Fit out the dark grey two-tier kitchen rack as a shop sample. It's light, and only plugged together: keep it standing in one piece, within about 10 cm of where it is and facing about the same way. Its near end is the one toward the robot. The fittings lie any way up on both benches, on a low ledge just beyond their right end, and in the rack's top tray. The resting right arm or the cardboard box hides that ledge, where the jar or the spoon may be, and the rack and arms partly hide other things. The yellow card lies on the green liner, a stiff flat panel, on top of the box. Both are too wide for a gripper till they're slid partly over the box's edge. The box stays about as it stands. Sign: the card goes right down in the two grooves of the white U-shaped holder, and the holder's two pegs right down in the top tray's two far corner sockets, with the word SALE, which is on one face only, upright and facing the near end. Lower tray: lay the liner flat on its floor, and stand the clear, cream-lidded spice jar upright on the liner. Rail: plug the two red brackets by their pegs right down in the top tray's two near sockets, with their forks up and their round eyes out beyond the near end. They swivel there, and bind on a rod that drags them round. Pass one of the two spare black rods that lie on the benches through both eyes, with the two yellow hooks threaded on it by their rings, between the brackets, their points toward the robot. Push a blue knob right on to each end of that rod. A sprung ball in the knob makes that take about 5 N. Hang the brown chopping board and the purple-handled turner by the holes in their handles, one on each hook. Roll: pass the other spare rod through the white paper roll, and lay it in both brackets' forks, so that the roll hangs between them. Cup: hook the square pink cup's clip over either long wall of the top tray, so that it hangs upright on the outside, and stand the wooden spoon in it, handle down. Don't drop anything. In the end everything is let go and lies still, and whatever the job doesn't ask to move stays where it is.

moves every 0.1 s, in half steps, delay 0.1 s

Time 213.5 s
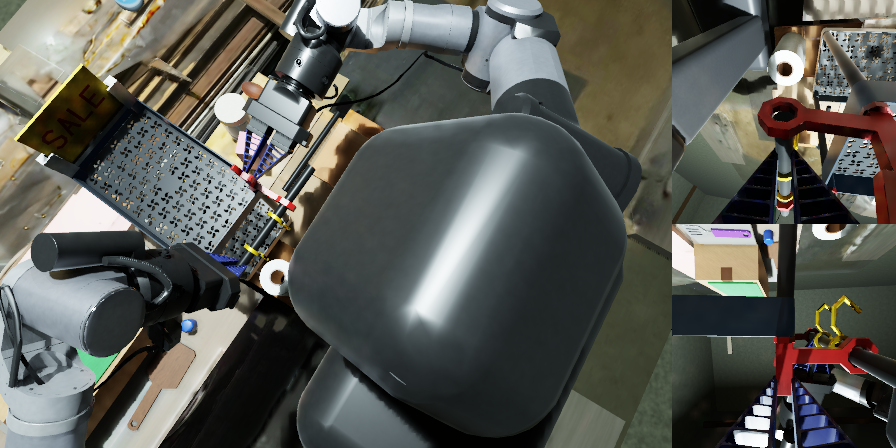C580 R464654299450532420584497446016e564636348 L461662265532593516420518557014e430611189

L493500490
L496500493
L496502493
L495502491
L493500490
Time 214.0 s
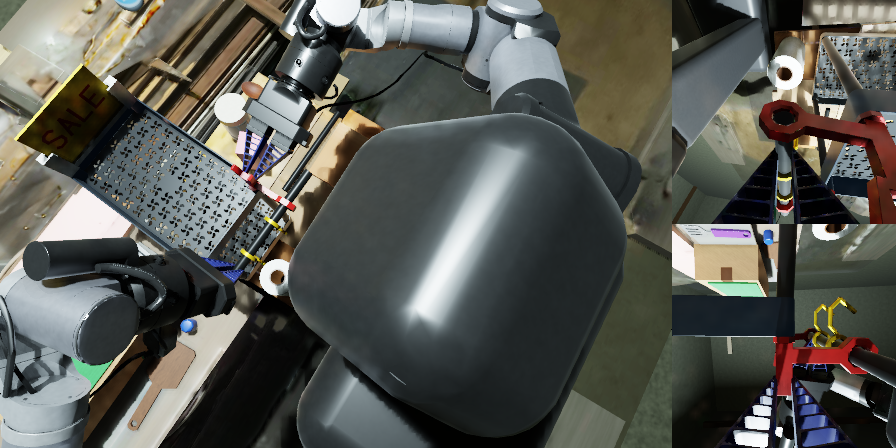C580 R464654299450532420584497446016e564636348 L460662263532593516420518557014e430610187

L495500491
L495500491
L495502491
L493502490e501486486
L495500491e500486489
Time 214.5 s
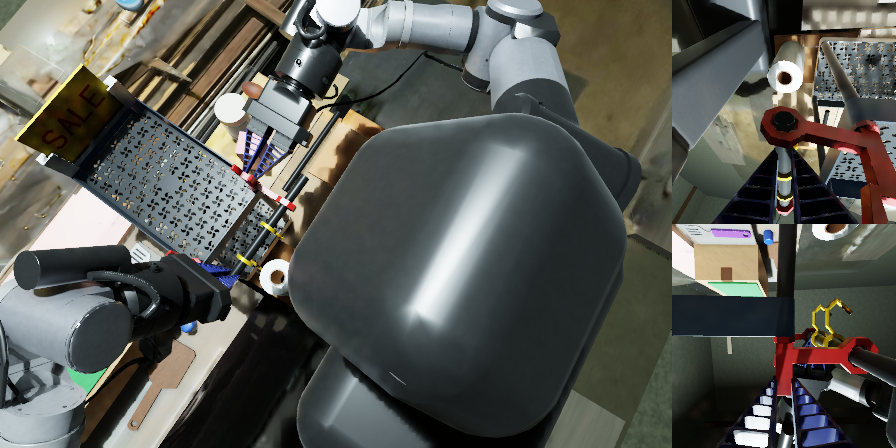C580 R464654299450532420584497446016e564636348 L458662261532593516420518557014e430610185

L495500491
L495500491
L493502490
L496502493
L496500493
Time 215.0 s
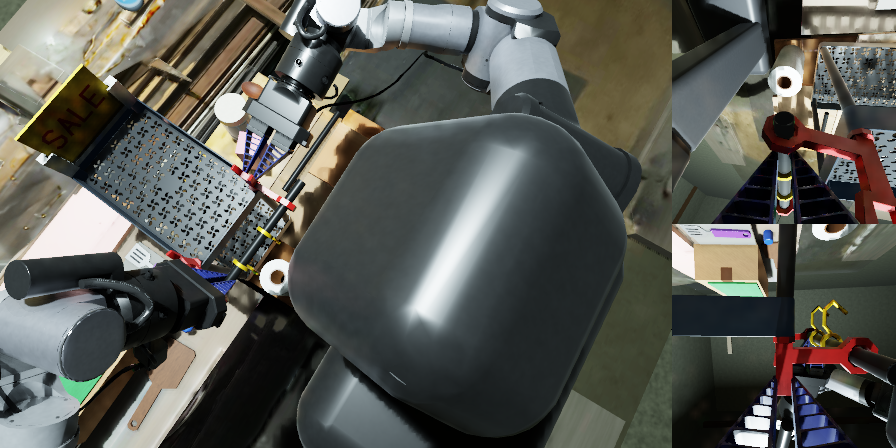C580 R464654299450532420584497446016e564636348 L457662259532593516420518557014e430608182

L495500491
L495502491
L495502491
L497500494
hold
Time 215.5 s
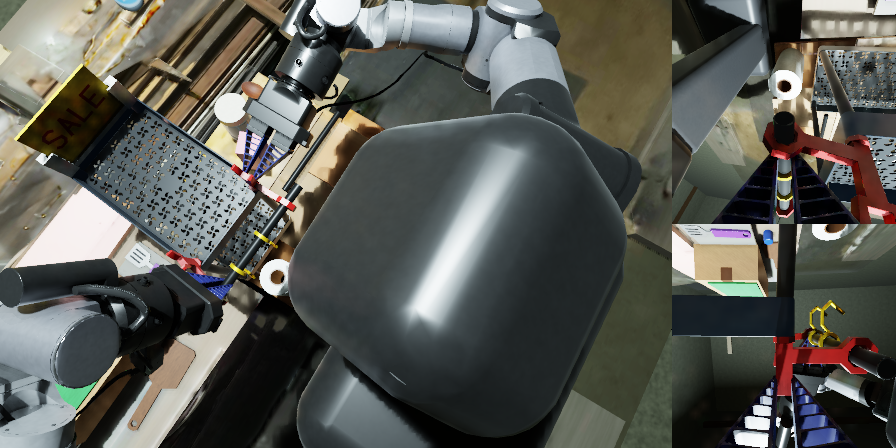C580 R464654299450532420584497446016e564636348 L456662258532593516420518557014e431608180

hold
hold
R500500500500500500520
R500500500500500500520
R500500500500500500516
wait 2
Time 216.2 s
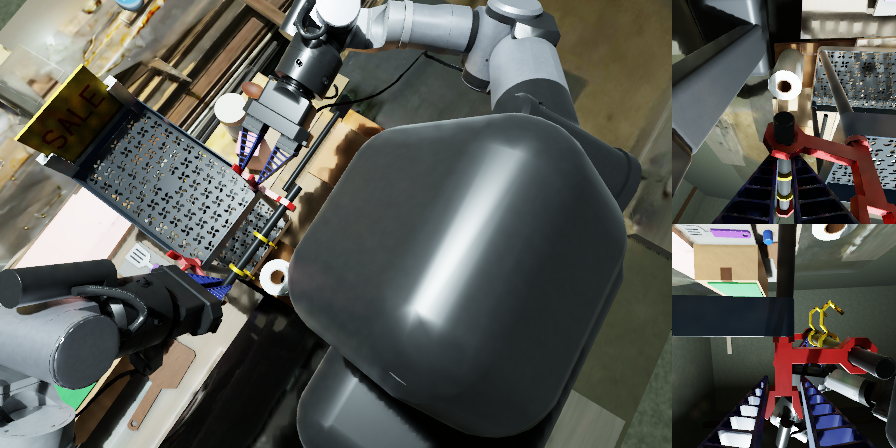C580 R464655299450532420584497446034e565636349 L456662257532593516420518557014e431607180

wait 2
R511494517
R521486535
R532486555500504500520
R541490563500506500520
R549522556500516500511
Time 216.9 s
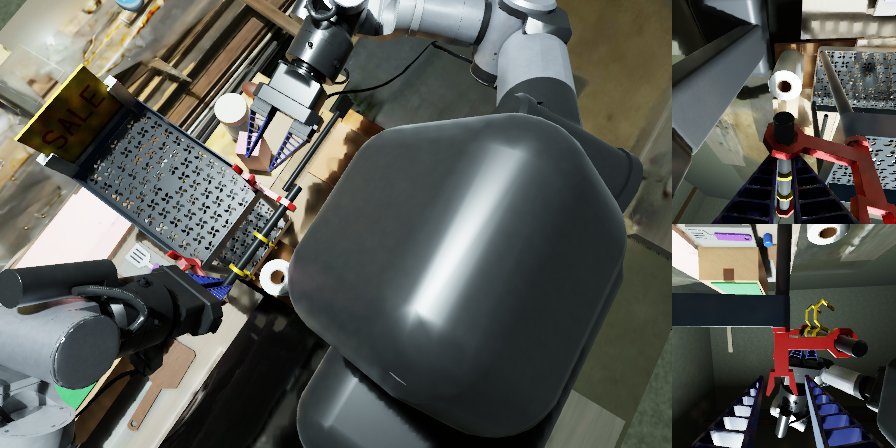C580 R470652306450532420584497446048e570634348 L456662257532593516420518557014e431607180

R551548543500524500500
R566576537500532497500
R573588541503538497500
R579598541502542496500
R579596541501542499500e589526402
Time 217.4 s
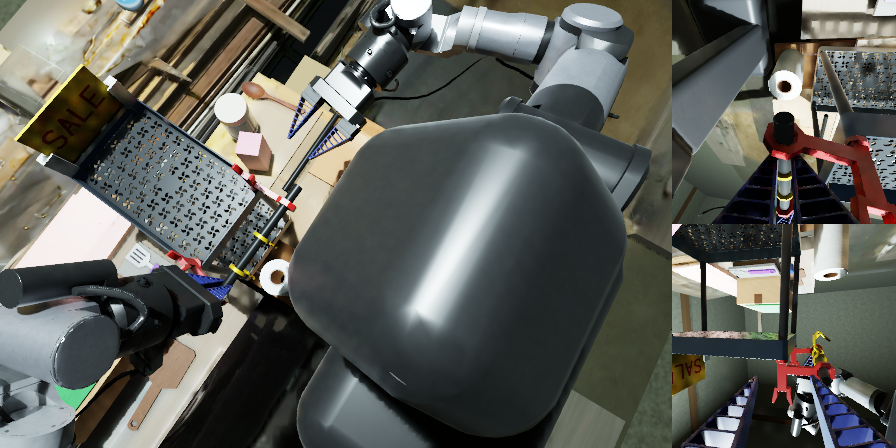C580 R485669318431534436567498426054e592634338 L456662257532593516420518557014e431607180

R580598543501542499500e571532397
R580598546501542499500
R582598547500542497500
R582600547500542497500
R582600547500542497500
